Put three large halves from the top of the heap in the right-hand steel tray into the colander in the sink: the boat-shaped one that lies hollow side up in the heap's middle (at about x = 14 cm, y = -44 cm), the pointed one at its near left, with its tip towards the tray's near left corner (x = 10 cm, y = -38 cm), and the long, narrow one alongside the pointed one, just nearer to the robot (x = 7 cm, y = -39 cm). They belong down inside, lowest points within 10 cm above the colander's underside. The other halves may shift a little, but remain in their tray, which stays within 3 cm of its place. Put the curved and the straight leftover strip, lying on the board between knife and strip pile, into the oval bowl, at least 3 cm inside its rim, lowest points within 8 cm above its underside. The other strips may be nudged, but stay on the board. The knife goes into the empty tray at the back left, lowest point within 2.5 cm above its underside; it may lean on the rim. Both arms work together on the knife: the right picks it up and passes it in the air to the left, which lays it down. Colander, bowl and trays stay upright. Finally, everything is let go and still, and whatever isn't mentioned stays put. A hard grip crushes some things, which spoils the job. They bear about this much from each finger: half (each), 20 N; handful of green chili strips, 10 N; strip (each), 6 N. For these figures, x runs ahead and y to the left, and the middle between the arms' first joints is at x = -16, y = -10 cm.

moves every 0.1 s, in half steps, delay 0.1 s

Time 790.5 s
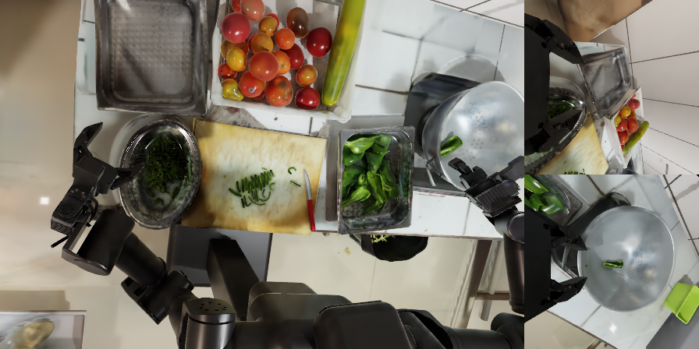C606 R724737214538592511558486419067e700655126 L475734251543559569586498448104e496727146

R449500483496500503491
R439504481494500503491
R426508478495498505493
R451506483
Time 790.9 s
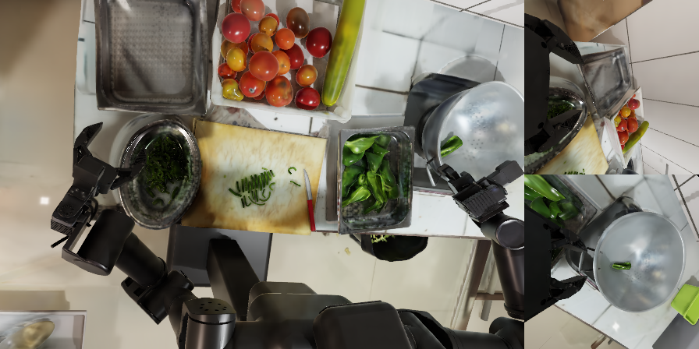C606 R711737209536593508558485420059e700655123 L475734251543559569586498448104e496727146

R450506487496500503500
R439510487
R423514487496500503500
R446510490
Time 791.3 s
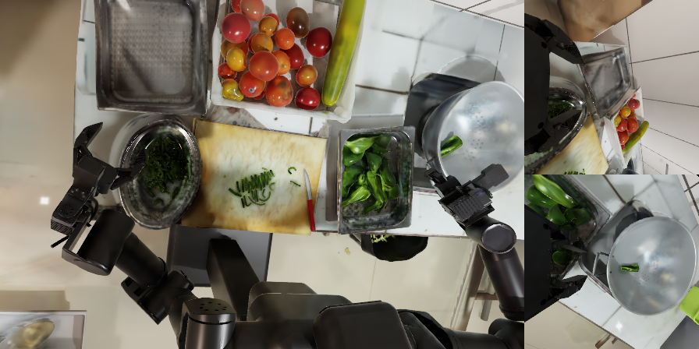C606 R700739206535593506557484419059e700656123 L475734251543559569586498448104e496727146

R444510492496498503500
R436512489494500503500
R423516487494498503500
R444512492
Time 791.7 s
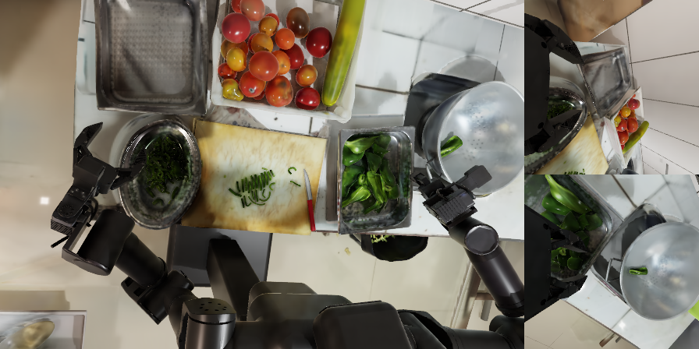C606 R690741205534594504557483420059e700656126 L475734251543559569586498448104e496727146

R444512492496498503500
R436512491494500503500
R423514487494498503500
R446510490
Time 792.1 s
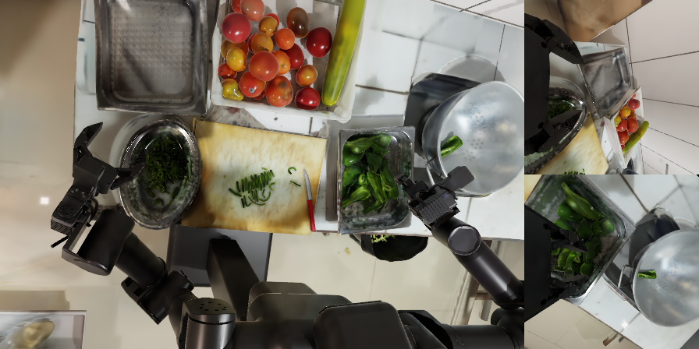C606 R676744203532595501557481420059e700656133 L475734251543559569586498448104e496727146

R446512490496498501500
R436514489496500501500
R425514487494498503500
R446510490
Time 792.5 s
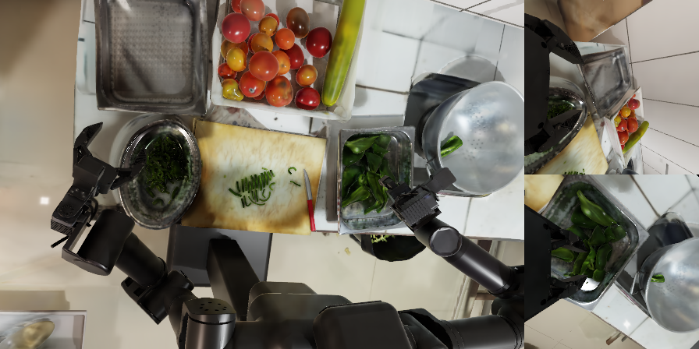C606 R665746201532595499557480420059e699656142 L475734251543559569586498448104e496727146

R454510492e491488552
R458510492496500501500e490484554
R463504495
R469502498
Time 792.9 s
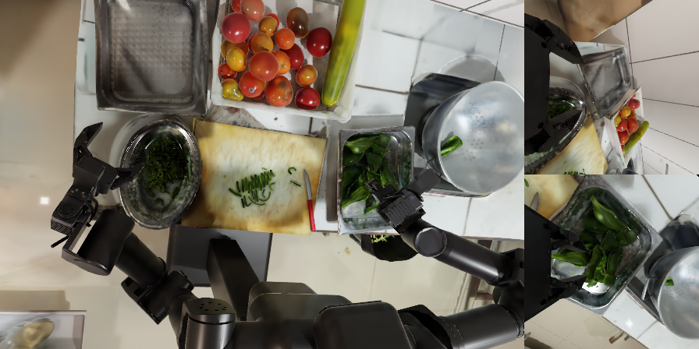C606 R657748200531595497557479421059e698655151 L475734251543559569586498448104e496727146

R475504494498500500500
R479504495e489482534
R481502497e488476532
R488498502500498500500
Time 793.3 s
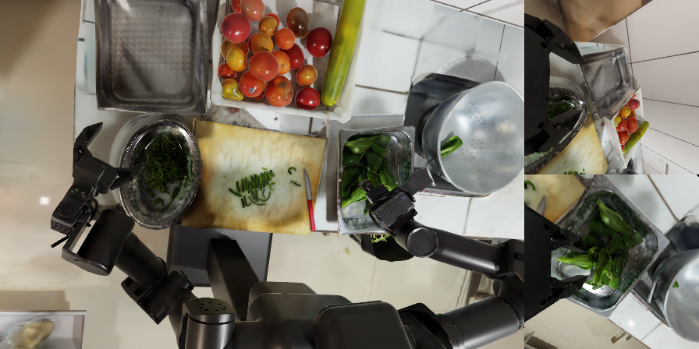C606 R652749198531595496557478421059e696653157 L475734251543559569586498448104e496727146

R490500499
R490500497e490478526
R488500498e486474532
R492496503
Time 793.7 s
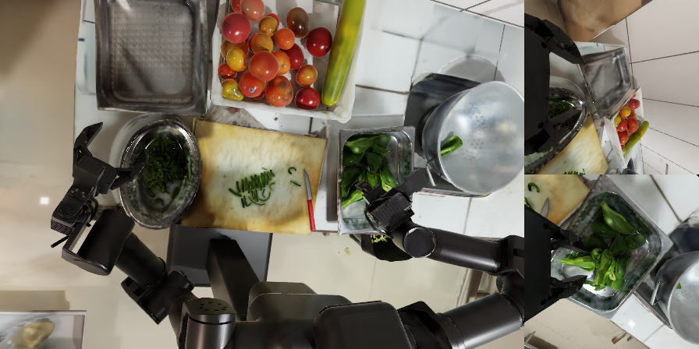C606 R650749198530595495557478421059e694651161 L475734251543559569586498448104e496727146

R494498503
hold
hold
hold
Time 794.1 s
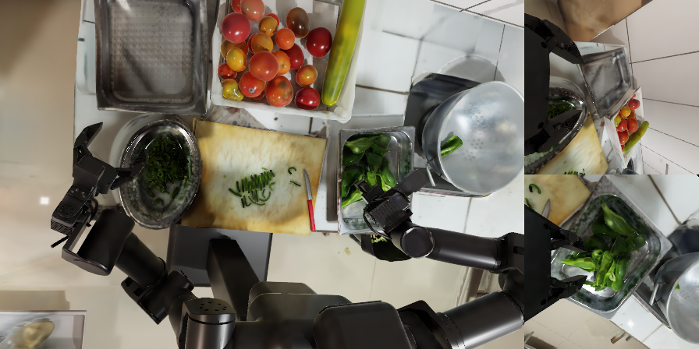C606 R650749198530595496557478421059e693649163 L475734251543559569586498448104e496727146

R503528493
R506558489498498500500
R510556484
R508544487e489502522
R507540491e489500522
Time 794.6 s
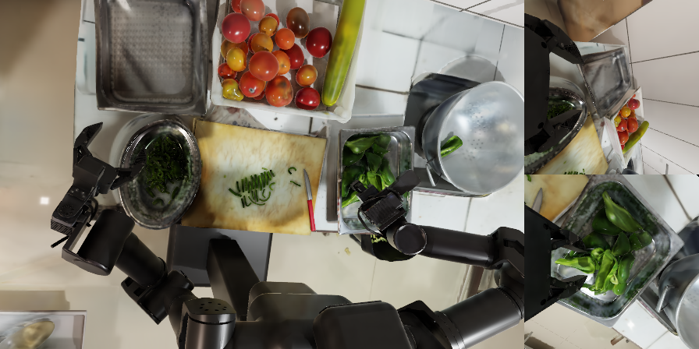C606 R650759197529596496558479422059e692652166 L475734251543559569586498448104e496727146

R511536490
R509534493
R505520495500500500495
R504508497500500500495
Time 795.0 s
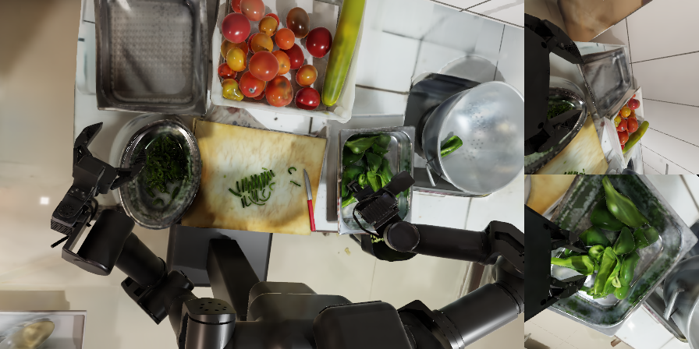C606 R651764196530595496558478422058e691653168 L475734251543559569586498448104e496727146

R502504498500500500494
R501502496498500500494
R500502498500500500494
R500500500500500500494
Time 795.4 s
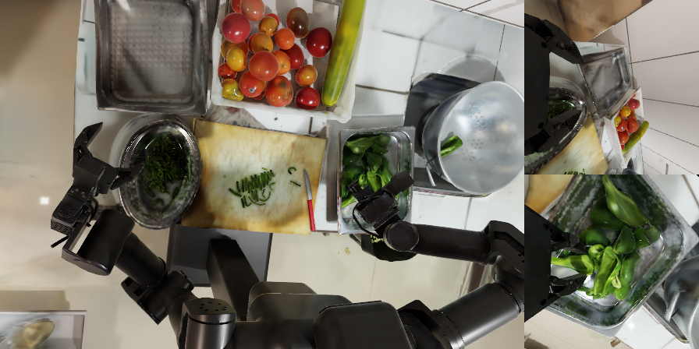C606 R652765195530595496558478422050e691654168 L475734251543559569586498448104e496727146

R500500500500500500494
R500500498500500500494
R500500500500500500494
R500500500500500500494
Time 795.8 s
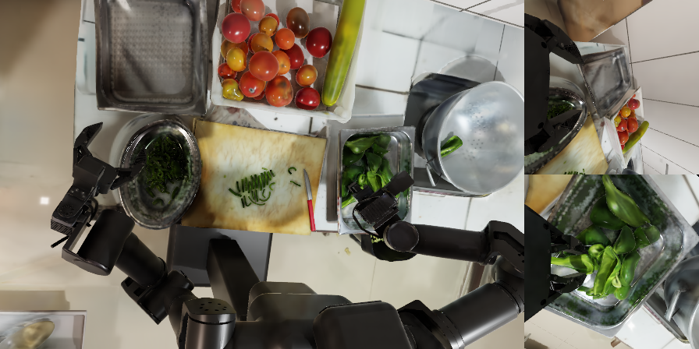C606 R652765195530595496558478422044e691654168 L475734251543559569586498448104e496727146

R500500500500500500494
R500500500500500500494
R500500500500500500495
R500500500500500500495
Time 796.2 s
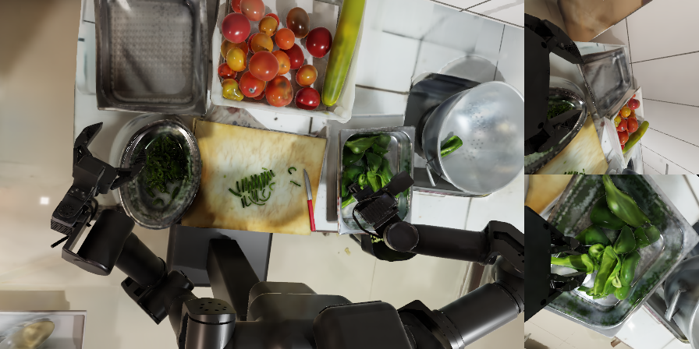C606 R652765195530595496558478422041e691653168 L475734251543559569586498448104e496727146

R498472498500500500507
R498446498
R496422503
R498408502e512446468
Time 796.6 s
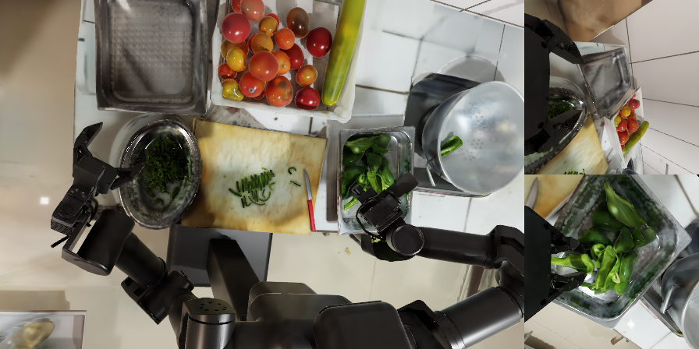C606 R651758194530595495558477422041e692650165 L475734251543559569586498448104e496727146

R497398507e513444462
R499392510
R499434510
R498476512
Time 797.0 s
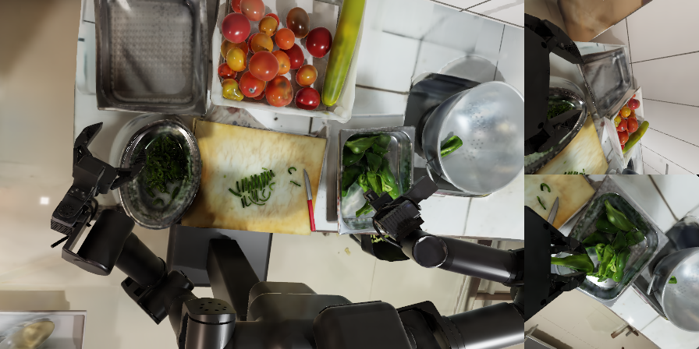C606 R651739195530595495558478422041e695642157 L475734251543559569586498448104e496727146

hold
hold
hold
R529494506502496500500
R558490512502492498500
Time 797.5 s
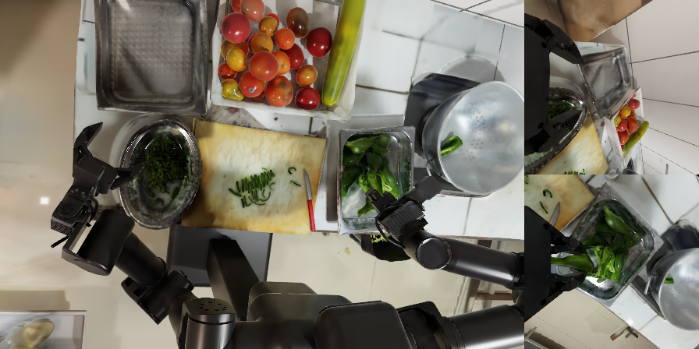C606 R652738195530595496559478423041e696641154 L475734251543559569586498448104e496727146

R575488515504494497500e523520408
R550492513e512508442
R551490515504496499500
R565488517504492497500
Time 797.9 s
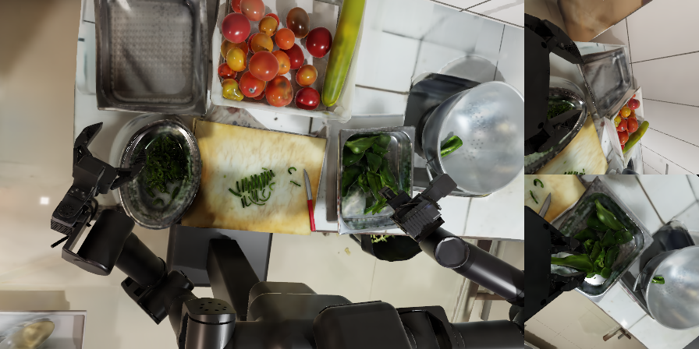C606 R663736197531595499563478426041e699645140 L475734251543559569586498448104e496727146

R574492522506492501500
R542494514504498501500
R523492505e498510474
R539488504506494499500e498512458
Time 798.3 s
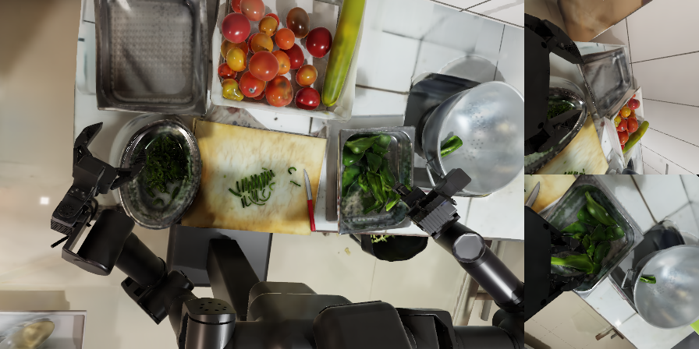C606 R673735200533594500566477428041e700655129 L475734251543559569586498448104e496727146

R566486511506490499500e496522442
R585488504508492499500e494518432
R574492493504494499500e494506442
R588490495501494496500e495496454
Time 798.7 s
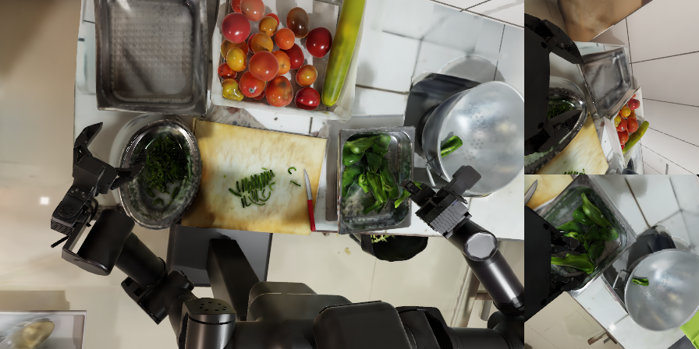C606 R680733203532595506571480432041e700657125 L475734251543559569586498448104e496727146

R585492502501492496500
R578492511504492497500
R554492508
R552492513502496498500
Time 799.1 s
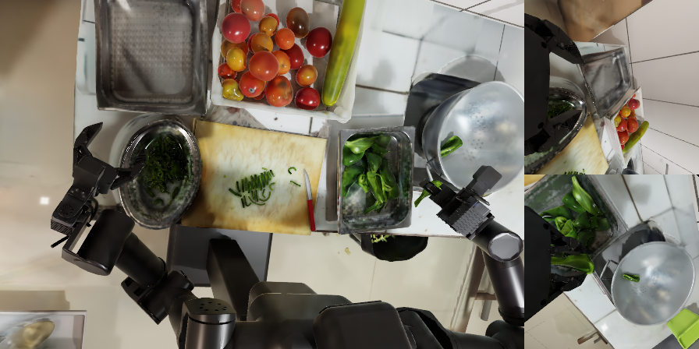C606 R697731204533594509574480436041e699657119 L475734251543559569586498448104e496727146

R561492519502492498500
R574490526504490497500
R549492517504494497500
R547494519504496497500
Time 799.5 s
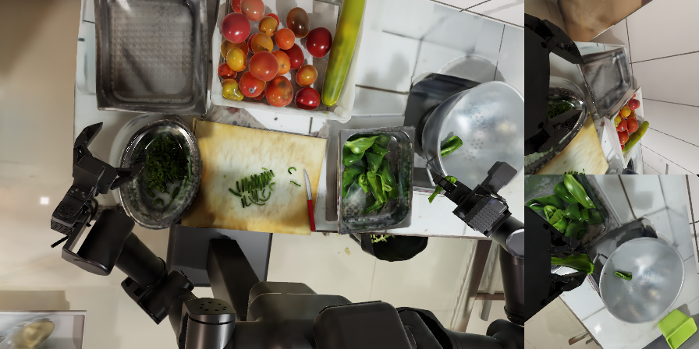C606 R707730207533593513578480441041e699656120 L475734251543559569586498448104e496727146

R555498530504492497500
R570496536503490495500
R544496522502494498500
R540498525502496498500
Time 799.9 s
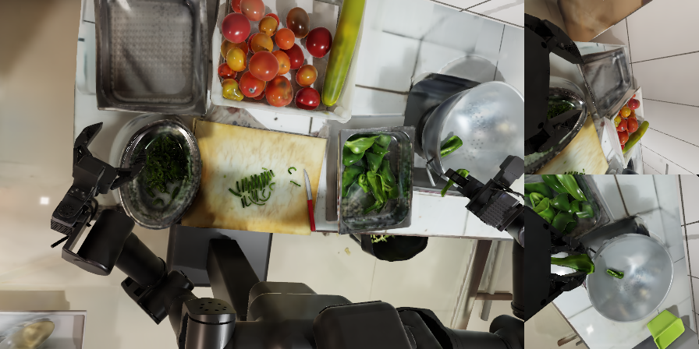C606 R718730213534592517581480445041e700654125 L475734251543559569586498448104e496727146

R550504539502490498500
R561504546502490498500
R540502526
R538510527502496498500
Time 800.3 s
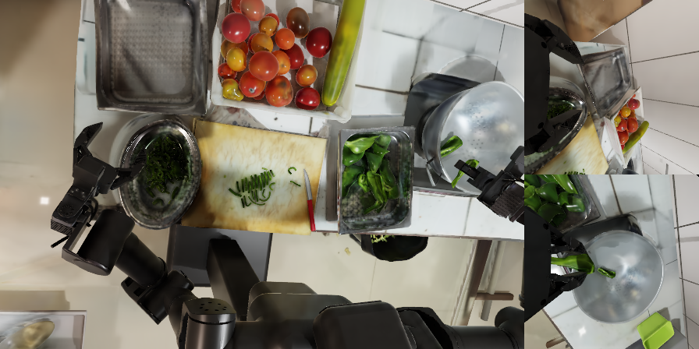C606 R727730221534592521584481449041e700652132 L475734251543559569586498448104e496727146

R546518538502490498500
R550522539500490498500
R546532536500494498500
R543546534499494496500
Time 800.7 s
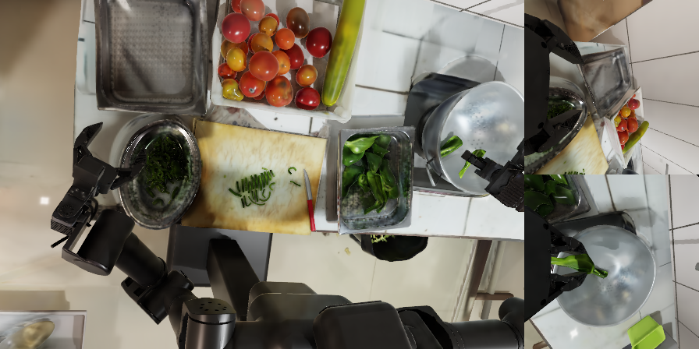C606 R735733228533591525587481454041e700650139 L475734251543559569586498448104e496727146

R536544527
R527554518498498498500
R525564519
R524568513498498498500
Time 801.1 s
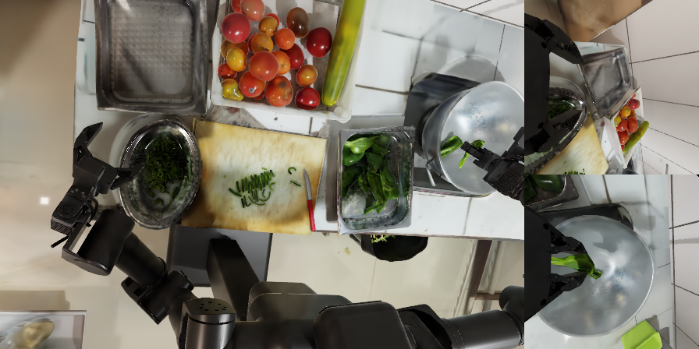C606 R741743235533591527588481456041e699650148 L475734251543559569586498448104e496727146

R520570509
R515576506
R513580504
R508556501
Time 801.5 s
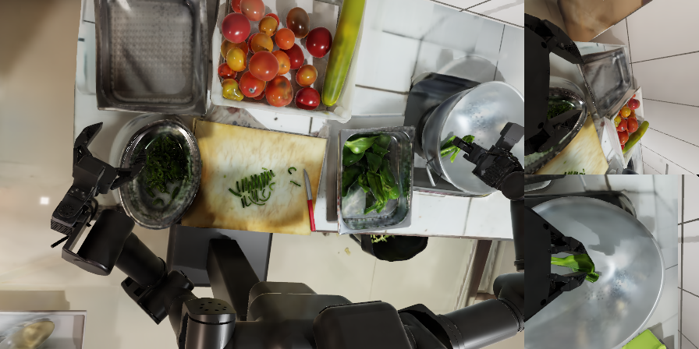C606 R744756238533590527588481457041e696654156 L475734251543559569586498448104e496727146

R508554501
R511564508
R511574505
R510556499
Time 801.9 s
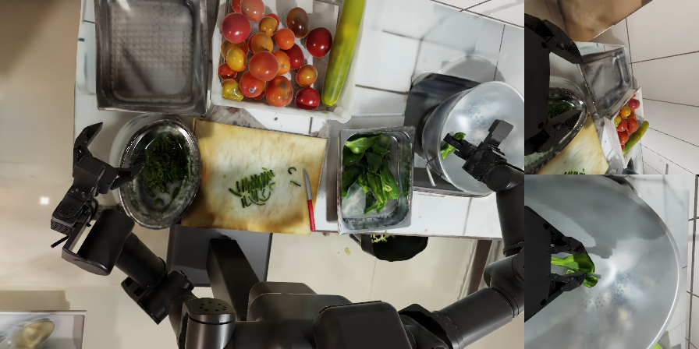C606 R746767240533590527588481457041e693660163 L475734251543559569586498448104e496727146

R508546499
R508542503
R506540501
R506532499
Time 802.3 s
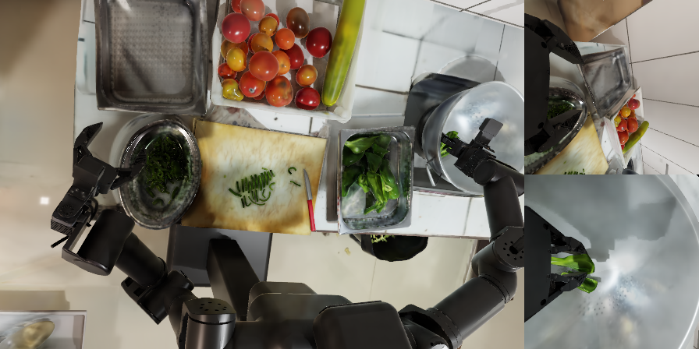C606 R747776241533591527588481457041e689666169 L475734251543559569586498448104e496727146

R506526501
R504522501
R504518499
R504514499
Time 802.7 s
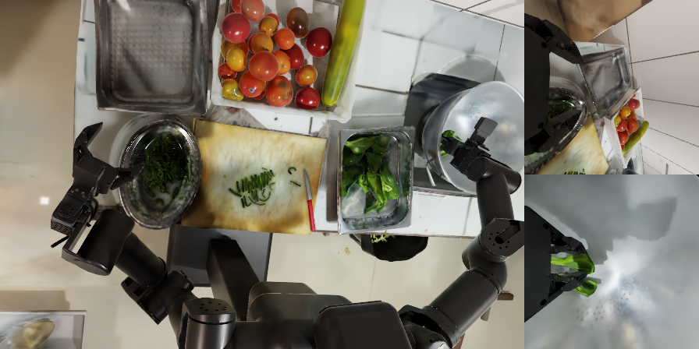C606 R748781242533591526588480457041e686671172 L475734251543559569586498448104e496727146

R504512499
R502514500
R502514500
R502510500
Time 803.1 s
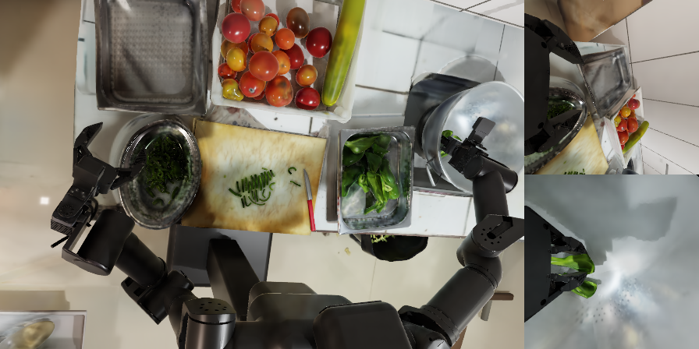C606 R748783242533591526588480457041e684673174 L475734251543559569586498448104e496727146

R502506500500500500520
R502502500500500500520
R502502500500500500516
R502502500500500500506
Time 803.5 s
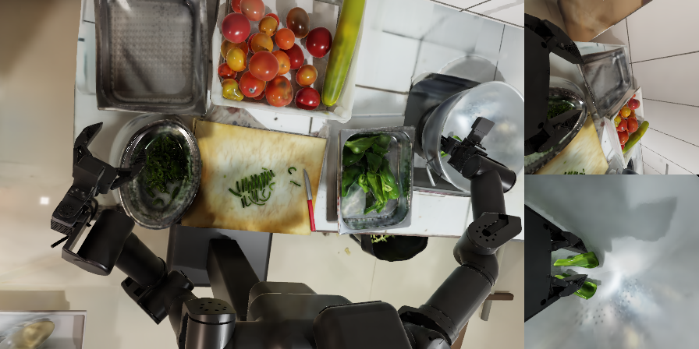C606 R748784242533591526588480457057e683675175 L475734251543559569586498448104e496727146

R500502498
hold
hold
R504498499
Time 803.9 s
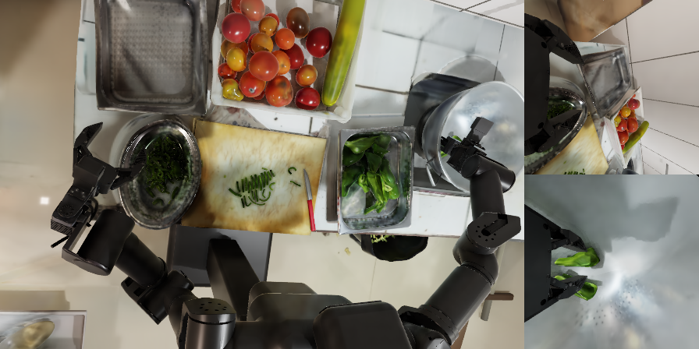C606 R748784242533591526588480457060e683675175 L475734251543559569586498448104e496727146

R504498499
hold
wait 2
R496454484
R489408467
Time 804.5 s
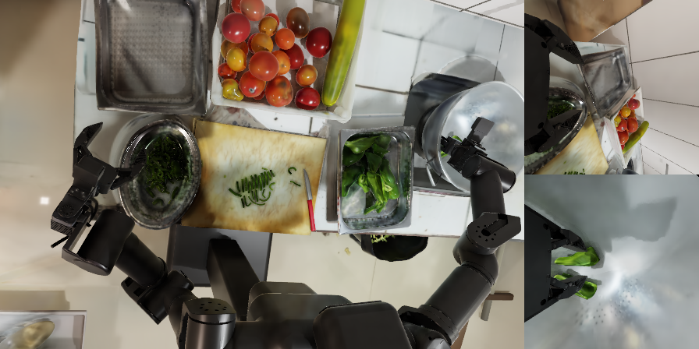C606 R748783241533591526588480457060e684673173 L475734251543559569586498448104e496727146

R487378468
R480380475
R482380474
R482380472
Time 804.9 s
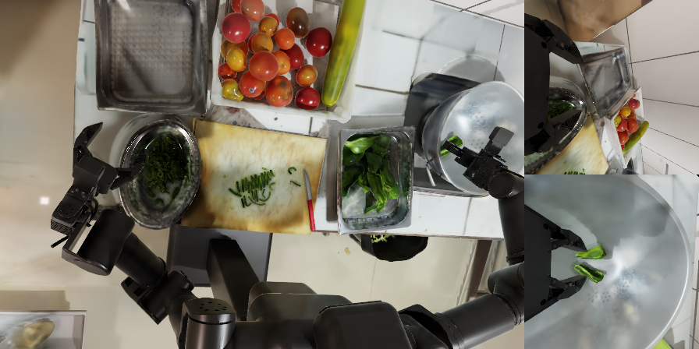C606 R746760231534591524588479457060e697656152 L475734251543559569586498448104e496727146

R472390474506496501500
R463402471508492501500
R453428468508488503500
R447448469509488505500
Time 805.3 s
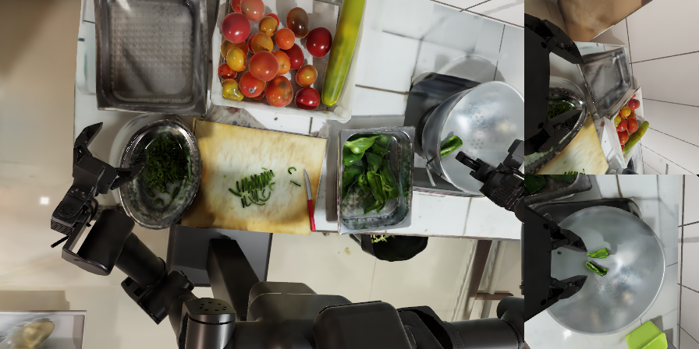C606 R741743224532591528589481460060e700652137 L475734251543559569586498448104e496727146

R452464473508490503500
R448478475508488503500
R439488470508484503500
R435490467508484503500
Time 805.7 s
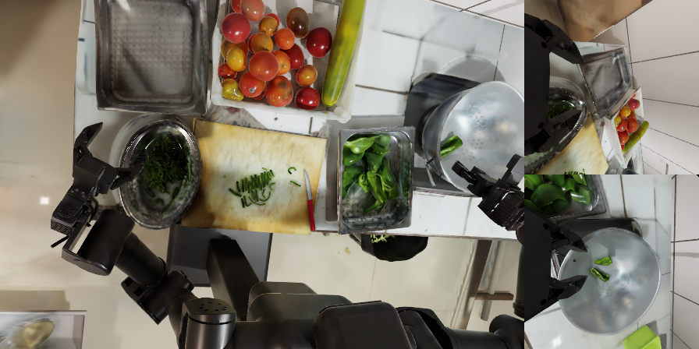C606 R728737217526590536594485468060e699656121 L475734251543559569586498448104e496727146

R456492478507490503500
R457496480507488503500
R444498476508486503500
R433500467508484503500
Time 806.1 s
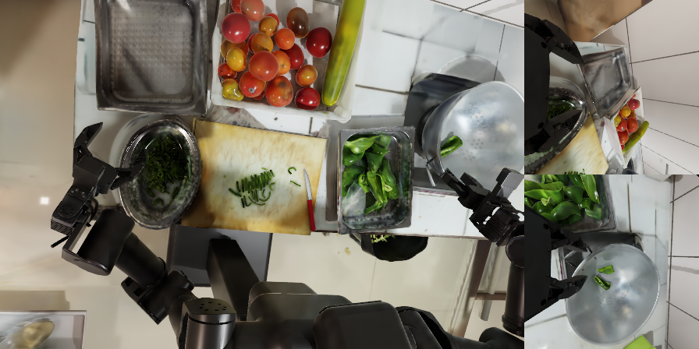C606 R720737213521588542596489474060e697660111 L475734251543559569586498448104e496727146

R454500478506490501500
R452502479506490501495
R442502476507486503495
R429506470507484505500
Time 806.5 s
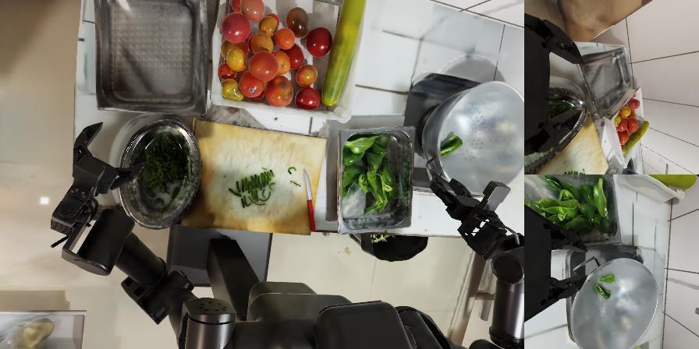C606 R708737208516586548598492482058e693664101 L475734251543559569586498448104e496727146

R455502480506490501500
R453506481506490501500e474522463
R440508478507486503500
R426510476507484505500
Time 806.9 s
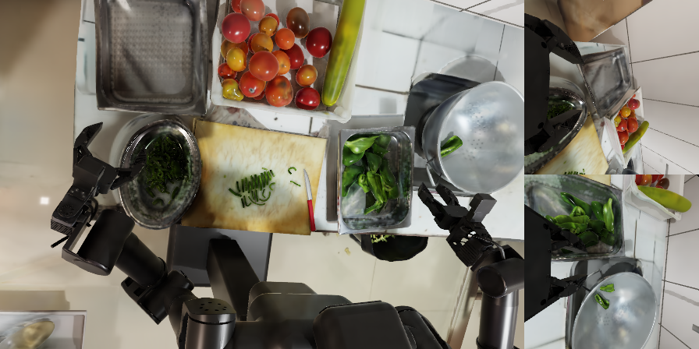C606 R697738204510584553599494491056e687667092 L475734251543559569586498448104e496727146

R449506483506490501500
R448510479505490503500
R438510477507486503500
R431512474507486503500
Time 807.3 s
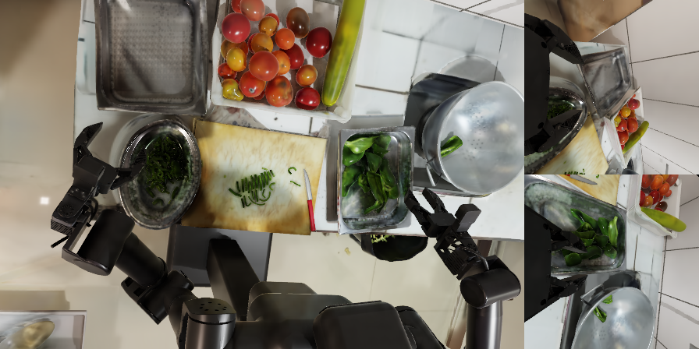C606 R684739200502581559600497501056e680669084 L475734251543559569586498448104e496727146

R448510477505490503500
R457508480503492504500
R461508483504492501500
R462508485504492501500
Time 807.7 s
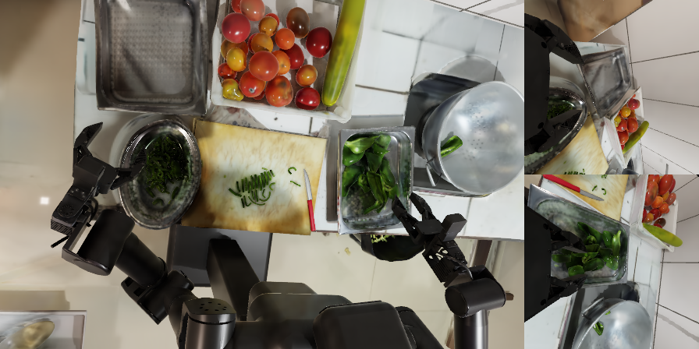C606 R676741197497579562600498507056e675669078 L475734251543559569586498448104e496727146

R468508486502494502500
R476504489500494502500
R480504491
R485504492502496500500
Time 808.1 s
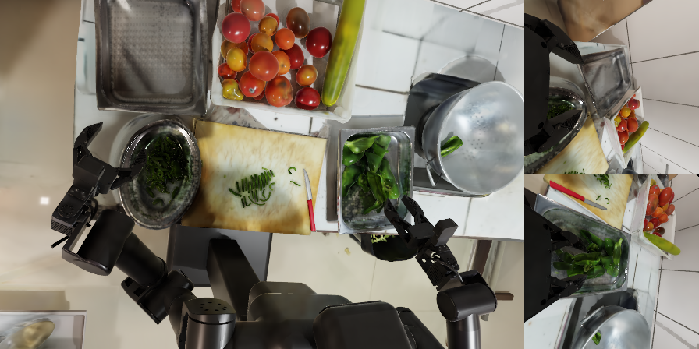C606 R670742195493578563599499511056e672668075 L475734251543559569586498448104e496727146

R487502494
R487504492
R489502495500498502500
R489502495
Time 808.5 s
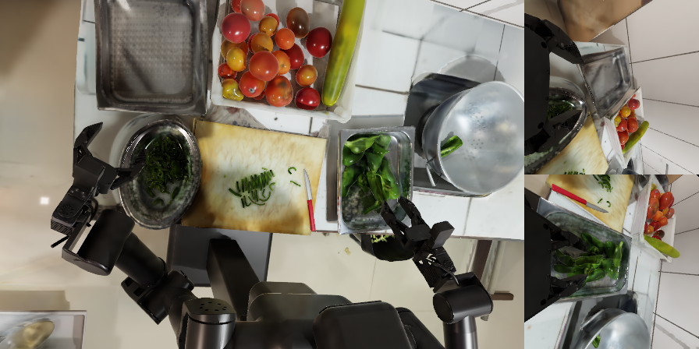C606 R668742194492577564599500513056e670667074 L475734251543559569586498448104e496727146

R493502495500498500500
R495502497
hold
hold
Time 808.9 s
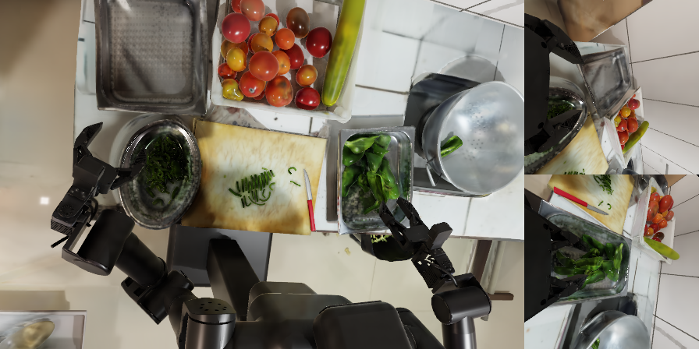C606 R666742193491577564599500514056e670667073 L475734251543559569586498448104e496727146

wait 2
R502530500500496500500
R504560497500494500500
R499548494
R495532495
